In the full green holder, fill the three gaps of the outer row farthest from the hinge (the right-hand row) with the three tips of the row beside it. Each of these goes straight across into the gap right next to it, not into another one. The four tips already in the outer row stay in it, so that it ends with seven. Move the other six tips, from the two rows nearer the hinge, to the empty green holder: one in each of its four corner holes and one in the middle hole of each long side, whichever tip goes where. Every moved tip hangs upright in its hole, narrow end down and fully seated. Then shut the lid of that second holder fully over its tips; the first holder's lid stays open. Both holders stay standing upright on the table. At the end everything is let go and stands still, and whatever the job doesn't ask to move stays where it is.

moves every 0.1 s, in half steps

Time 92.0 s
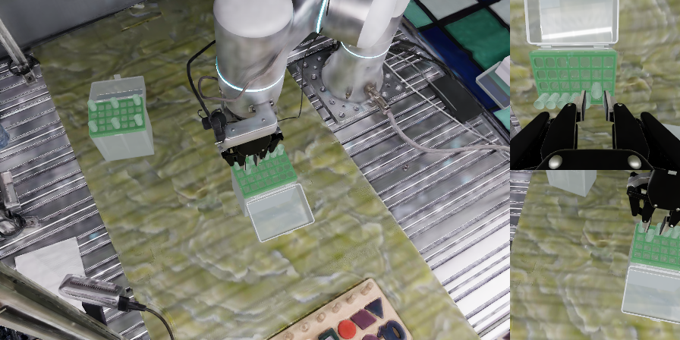C564 R502709355500600500593500537022e563556441

R497502496
R497502496
hold
hold
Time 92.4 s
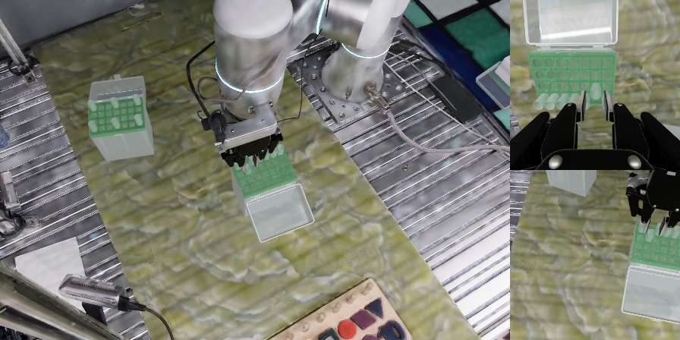C564 R502709355500600500593500537022e562556441

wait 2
R502508501
R503516504
R505526507
R503530506
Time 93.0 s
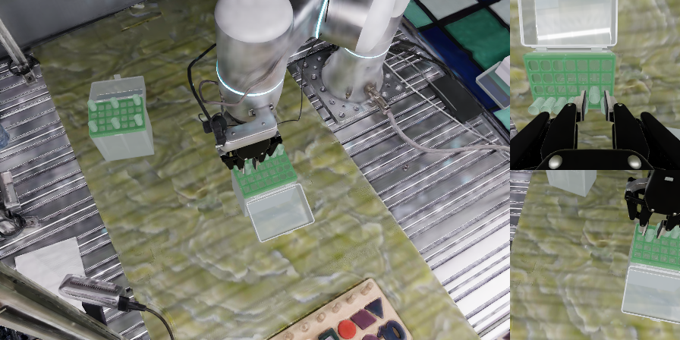C564 R502712354499600500593501537022e561556440

R503528504
R502524501
R502514501
R501506503
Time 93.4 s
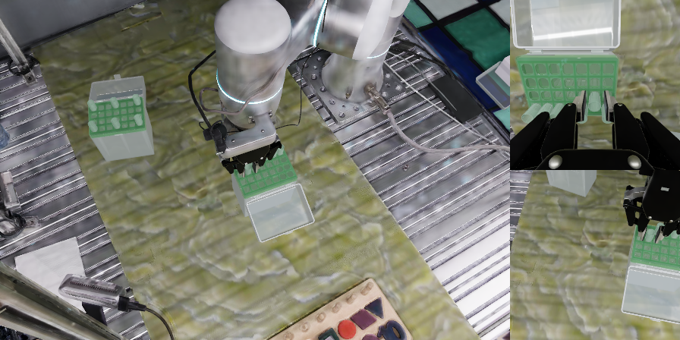C564 R502715354499600500593500537022e559556438

hold
hold
hold
R502502501500498500478
R502502501500498500478
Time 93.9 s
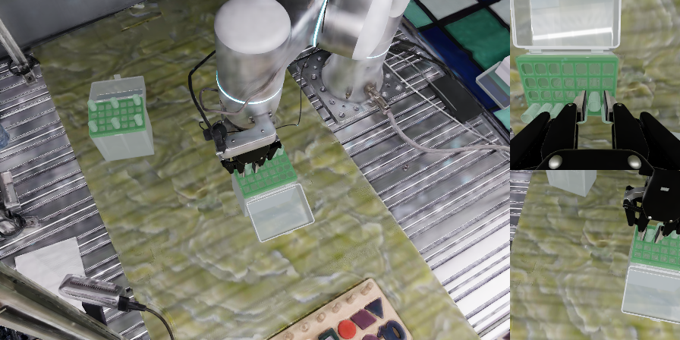C564 R502715354499600500593500538018e559556438

R502502501500500500479
R502500501500500500486
R502500501500500500486
R502500501500500500486
R502500501
R500502500
R500502500
R500500500
R497486496499500502490
R496472491496500503490
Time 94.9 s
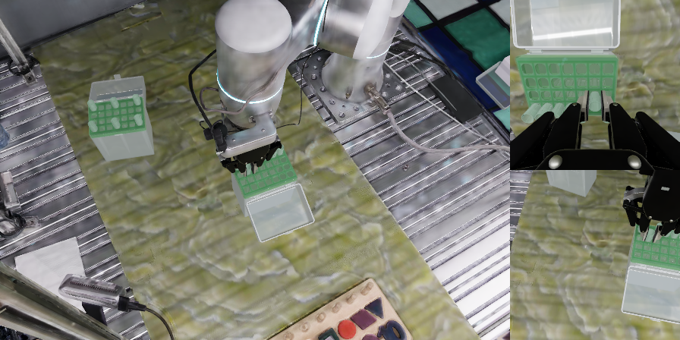C564 R502715354499600500593501538014e559556438

R496448491497526501490
R496430491497554501490
R491420488496576503490
R491420491496590500490
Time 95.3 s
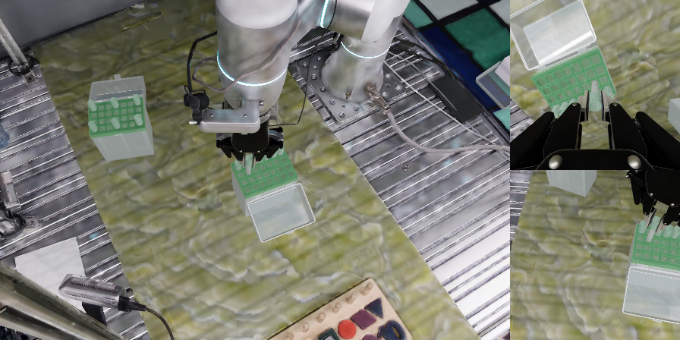C564 R503703354499600500600501491014e565556444

R493420492496592500490
R491420492497594501490
R492420493497594501490
R494422494497592501490
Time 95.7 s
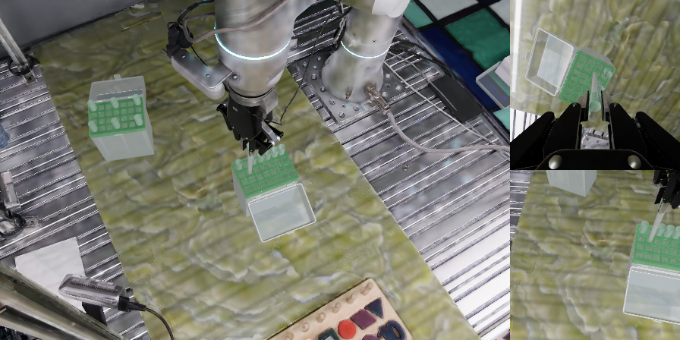C564 R503691354500600500574501433014e570556449

R493434505497576501490
R490446513498560499490
R489472524501532498490
R485490523500506500490
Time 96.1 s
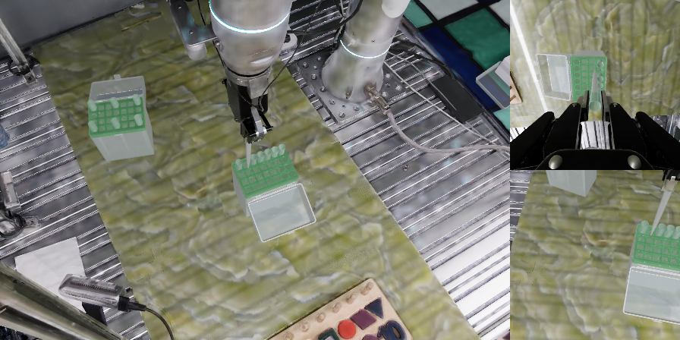C564 R502682356500600500539500408014e574556452

R492498518
R496500511
R498498503
hold
R499496502
R499496502
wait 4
R501506503
R502512505
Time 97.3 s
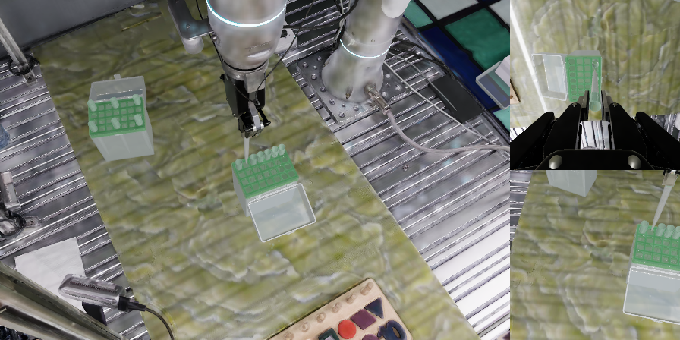C564 R501682359500600501538500408014e575557453

R503516504
R502518501
R502522501501500498490
R505526503
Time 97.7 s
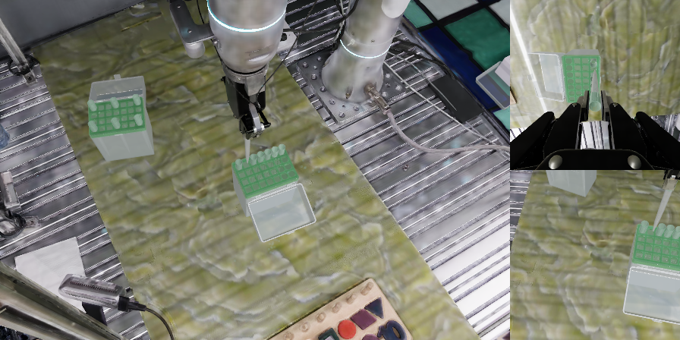C564 R501685359501600501538501408014e574556452

R505548503
R506566506503500499490
R509582512
R508586507
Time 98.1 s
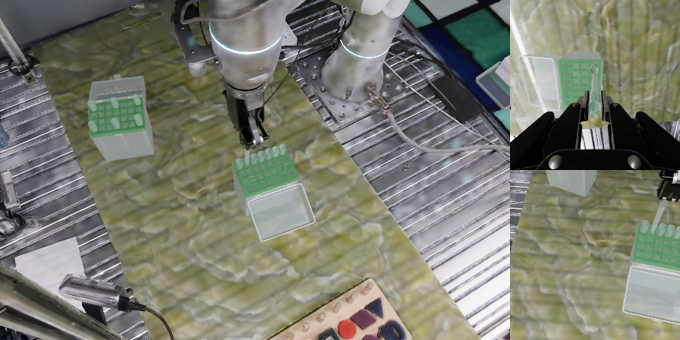C564 R501697359500600501538501407014e570556449

R507582504
R507578504
R506558501500498500490
R506544501
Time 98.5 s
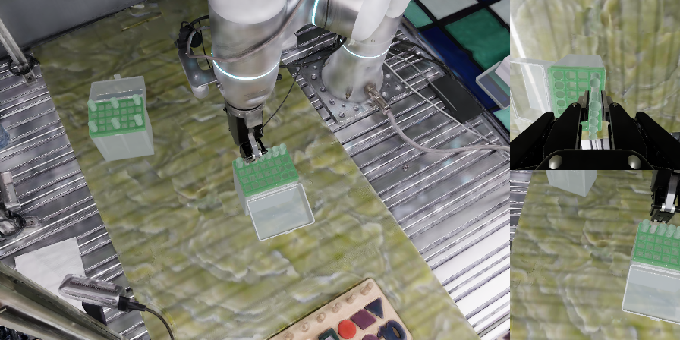C564 R501708359501600501538501407014e565556444

R505534498
R504532497
R503528495
R501524494
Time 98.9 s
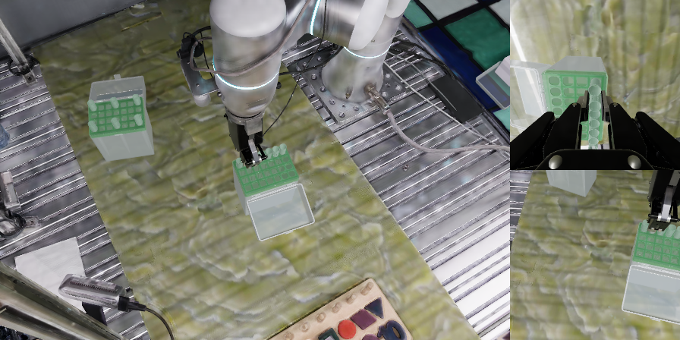C564 R501714359500600501538501407014e562556441

R501514494
R502506497
R500502496
R500502496
R500502496
R500502496
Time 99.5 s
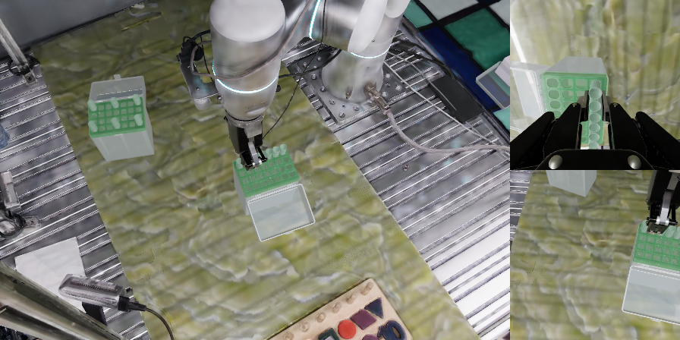C564 R501715359501600501538501408014e560556440

hold
hold
hold
hold
R500500500497500501540
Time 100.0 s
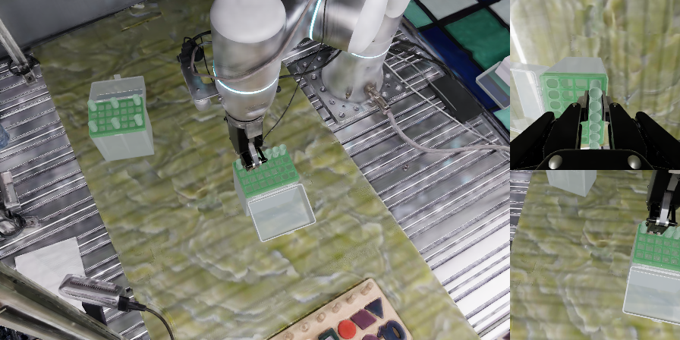C564 R501715358500600501538501408014e560556440

R500500500497500501540
R501500503500500500540
R500498500500500500540
R498498499500500500540
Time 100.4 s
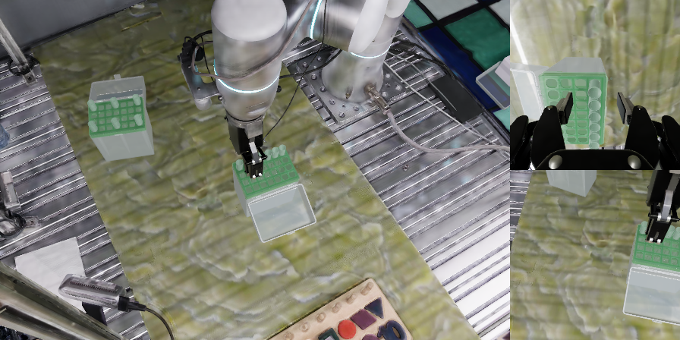C564 R501715358500600500538500408061e560556440

R500500500500500500540
R502500501500500500529
R501500503500500500516
hold
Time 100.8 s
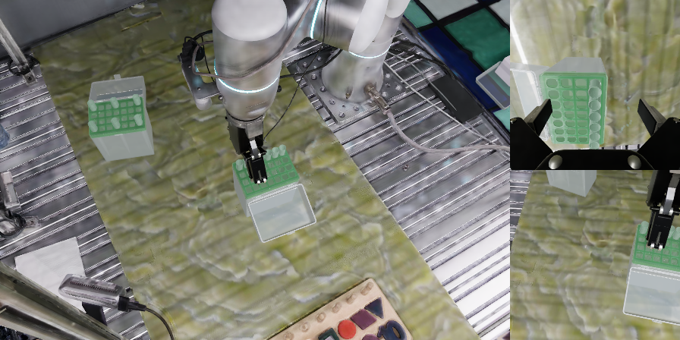C564 R501715358500600500538500408096e561556440

hold
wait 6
R495484497
R490468497501498503500
R467450518489500503500
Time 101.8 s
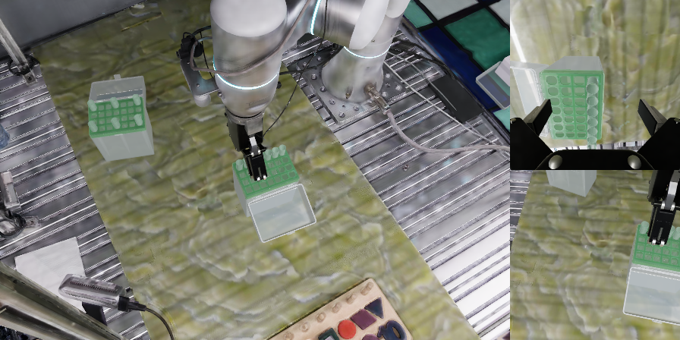C564 R501712359500600500540499408096e563556442

R449442547479500500500
R421454584468512496500
R407470601457518492500
R398482617453524490500
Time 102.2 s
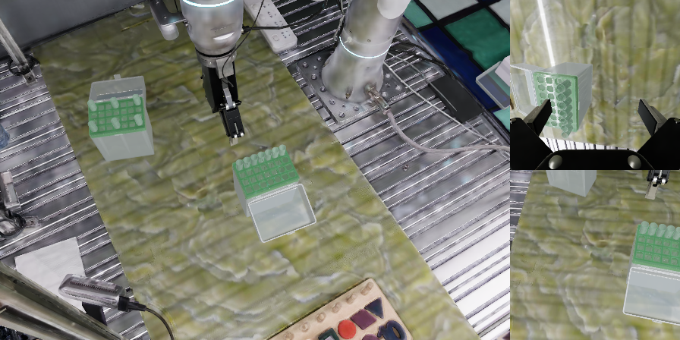C564 R488705373506596474539474412096e573556450

R397484623454526488500
R405490621456530493500
R402494622454538500500
R414508626457542508500
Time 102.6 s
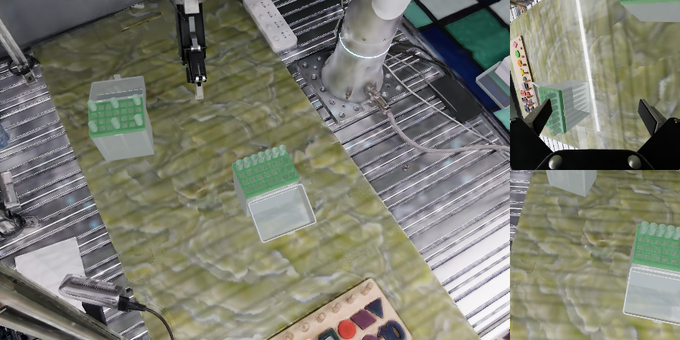C564 R474703390503584445527447420096e571556449

R408518632458548513500
R419532633458550513500
R422540635458552513500
R430564612452554503500
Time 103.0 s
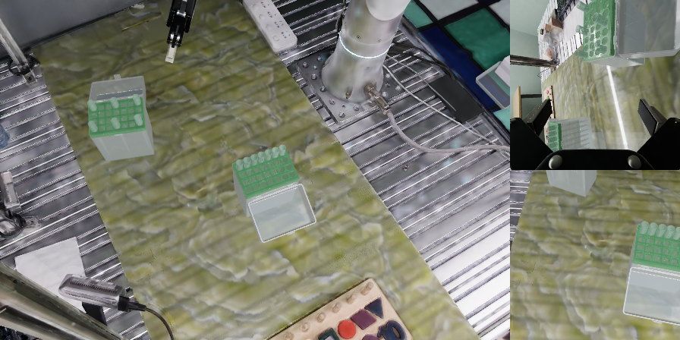C564 R455705412469555422513422439096e550559449

R441586586446552495500
R451602551442546488500
R460608526440542485500
R466594504444534489500
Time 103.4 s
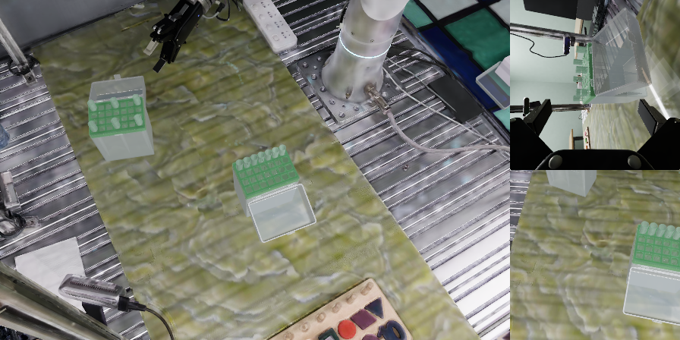C564 R441717418444520420498403477096e512577457

R469584494452528492500
R476560486471514495500
R486540481489504499500
R488514489
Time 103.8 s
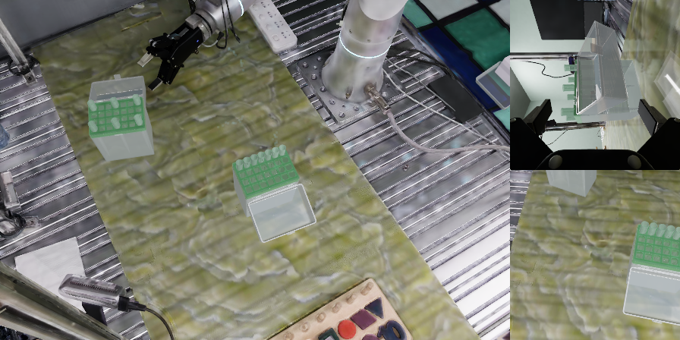C564 R436726417436508423495400494096e496595466

R498504495
R501504498
R502502497
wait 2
R496502486
R490502476498498499500
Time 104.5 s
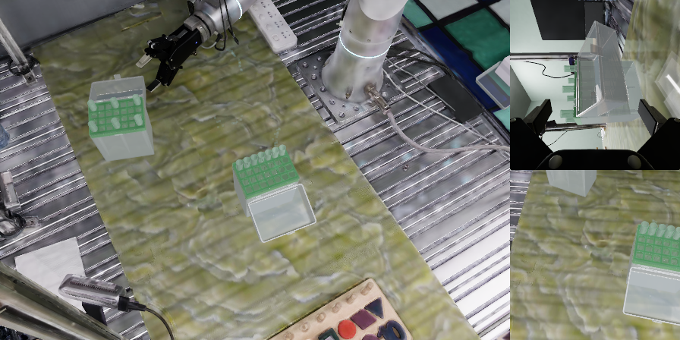C564 R435726415436507423496400495096e495596465

R481504464
R473508462
R473502471
R475498484
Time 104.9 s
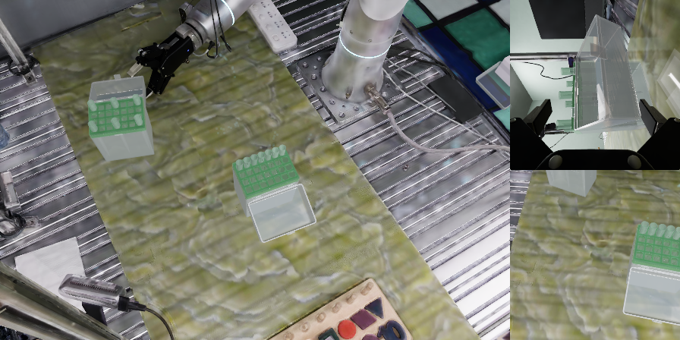C564 R430726409437507423495400496096e495596463

R479488509502502501500
R485478523
R489472533
R491468536
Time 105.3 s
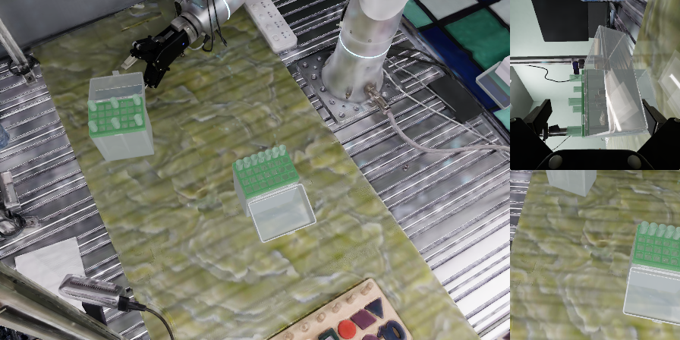C564 R428721412437506423495400496096e497592463

R490458534
R492450530
R494440524
R494434519
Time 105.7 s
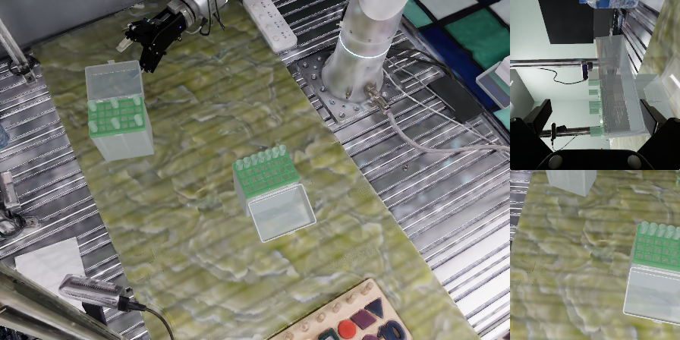C564 R427712417437507423495400496096e505584462

R496428507503500499500
R497426498505498498500
R499420481508498498500
R499418469509498496500
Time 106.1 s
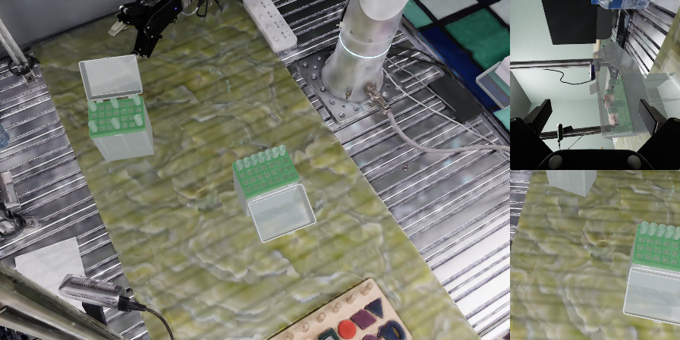C564 R426699416437512423491401492096e520571457

R504420452510496494500
R506424439513496493500
R508434424517494491500
R510442412518494487500
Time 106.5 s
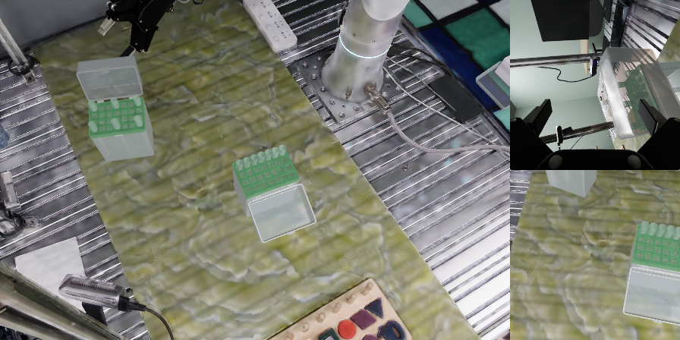C564 R427689407440526425480404482096e542560450

R511456403521494487500
R512468397523492488500
R512490401522494485500
R509502406522494485500
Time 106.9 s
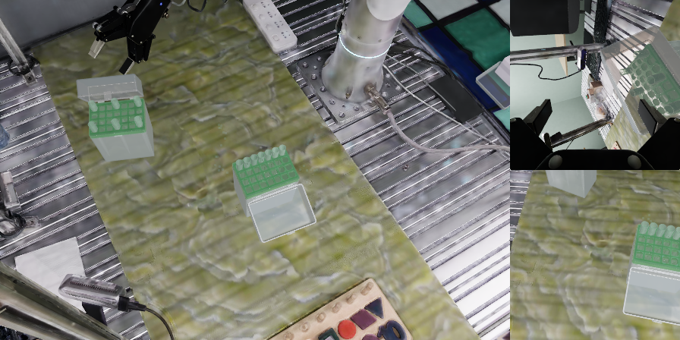C564 R428687392445546430467411468096e557556446

R511516415524494486500
R508524424524496486500
R508532433521496487500
R508540440519496490500
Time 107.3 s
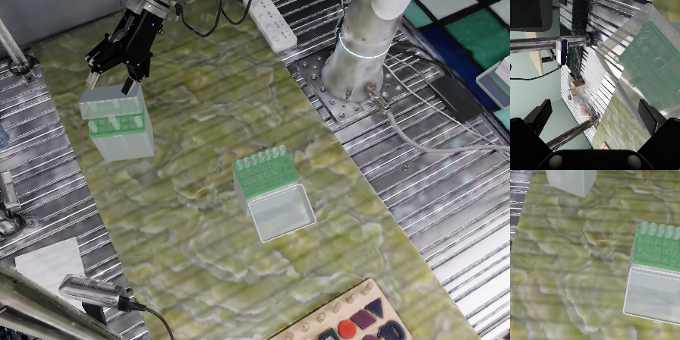C564 R429693381451562439458422455096e555557442

R504542456517496491500
R503540465514496492500
R496532482512498495500
R499528486511498497500
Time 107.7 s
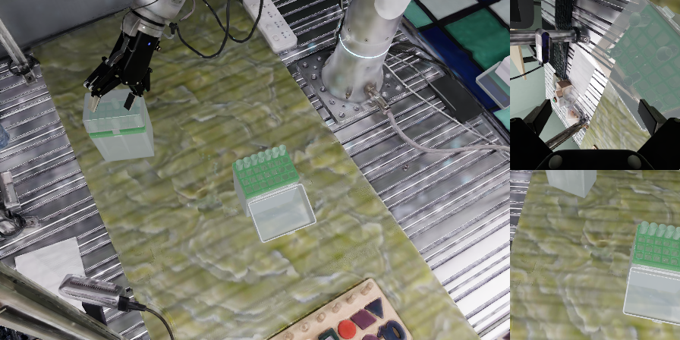C564 R429700375455570444454428447096e549558437

R498522492508500498500
R499518490505500498500
R496514495
R497512498503500499500
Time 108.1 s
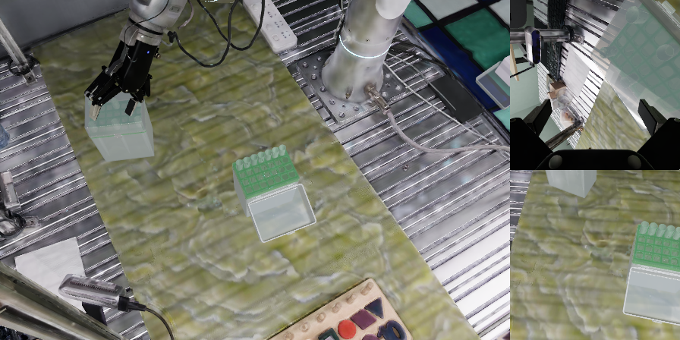C564 R429703374456572446454431445096e546559435

R496506500
R499504502
R501504503
R501504503
R501504503
R501504503
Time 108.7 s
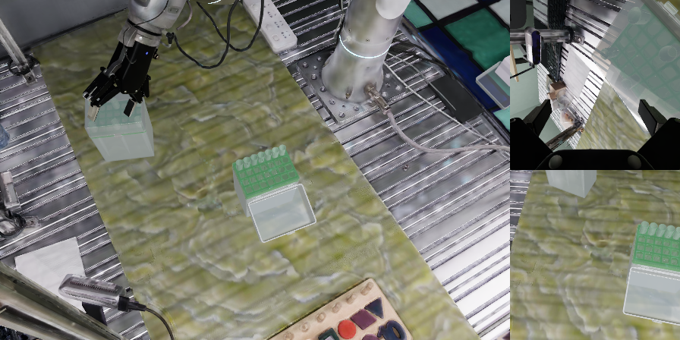C564 R429703373456572446454431445096e545559434

R501504503
R501504503
R501504503
R501504503
R501504503
R501504503
R501504503
R501490503
R503478504498502499500
R517454523
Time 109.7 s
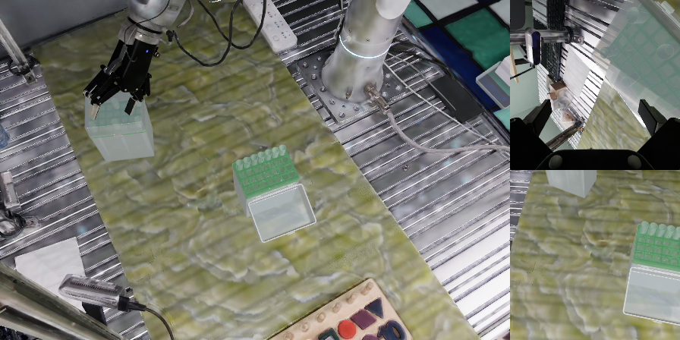C564 R429702374457573447452431445096e548558436

R529436542
R546438560501502503500
R558450576
R564460577
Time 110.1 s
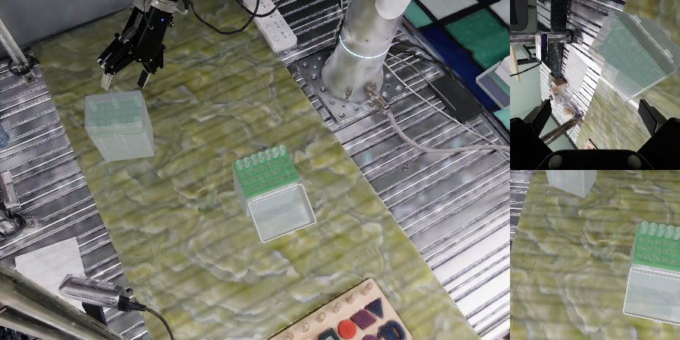C564 R438691386456573447452431445096e565556446

R563462576
R547472556499498502500
R532480536
R515490518
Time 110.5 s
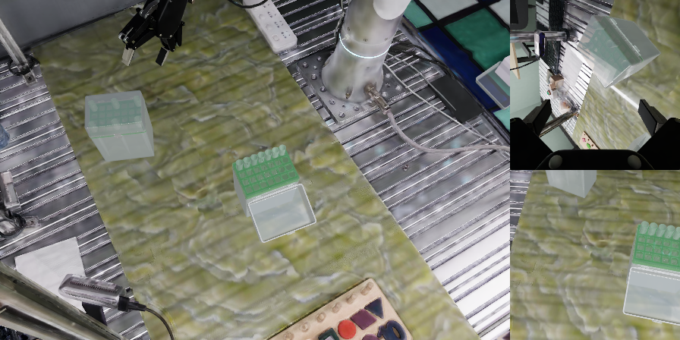C564 R447687395456573447453431445096e579557453

R505494507
hold
R500496500
R500496500
hold
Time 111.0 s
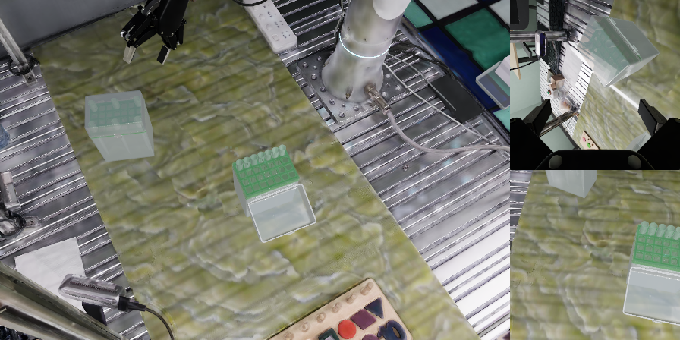C564 R447687396456572447453431445096e580557454

hold
hold
hold
hold
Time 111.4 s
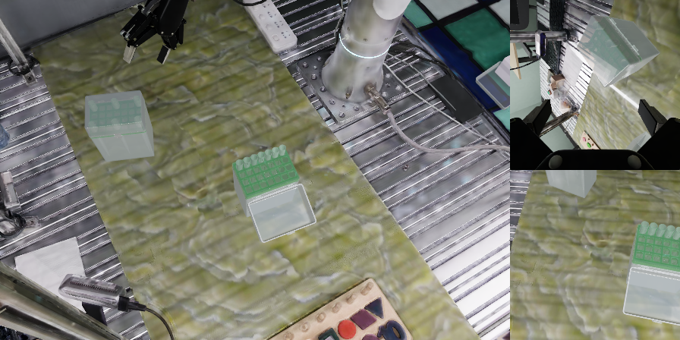C564 R447687396456572447453431445096e581557454

hold
hold
hold
hold
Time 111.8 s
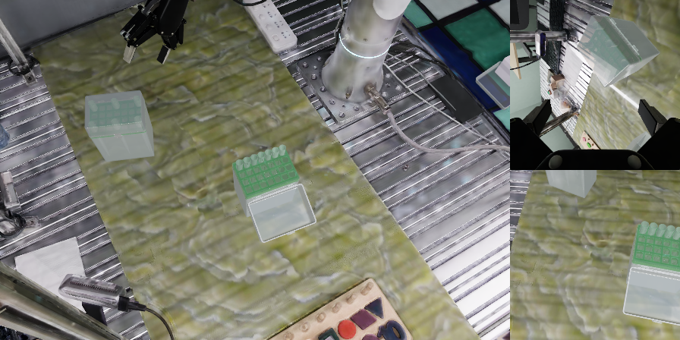C564 R447687396456572447453431445096e581557454

hold
hold
hold
hold
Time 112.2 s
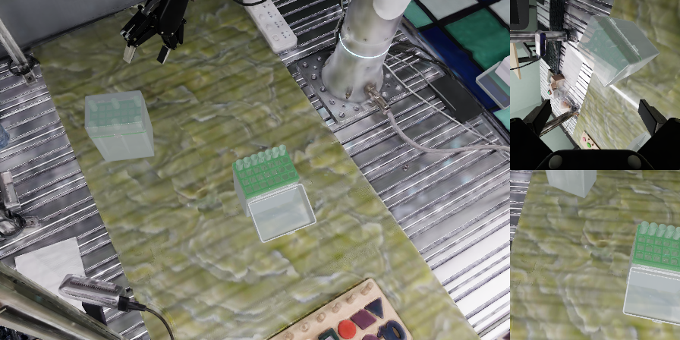C564 R447687396456572447453431445096e581557454

done
